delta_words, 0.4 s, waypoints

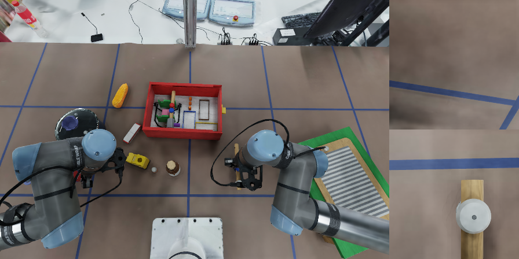R 184 741 127, 0 100 0, -100 0 2, 23. L -397 691 93, -56 82 -12, 21 0 -98, 50. Camera 788, 1 93 36, 100 -1 0

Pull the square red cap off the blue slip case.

R tipaway 0 close 23 L left 7 up 2 tipaway 0 close 40
